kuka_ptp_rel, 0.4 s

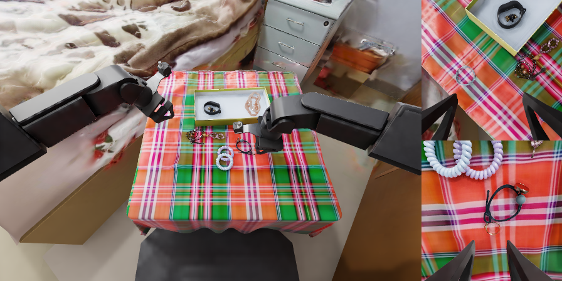R joints -48 34 76 -85 -47 33 67, 501 -131 44, 1 11 -99, 100 -8 1, 39. L joints 44 -41 -61 89 56 -4 -58, 596 174 118, 33 -31 -89, -70 -71 -1, 82. Torso joints 160. Base. Camera 217 25 568, 50 0 -86, 0 -100 0

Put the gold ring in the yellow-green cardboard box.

R: PTP_REL {A1 -0.01, A2 0.00, A3 0.00, A4 0.00, A5 -0.08, A6 0.00, A7 -0.03}
R: GRIP(37.9)
L: PTP_REL {A1 -0.02, A2 -0.33, A3 0.25, A4 0.52, A5 0.16, A6 -0.02, A7 0.00}
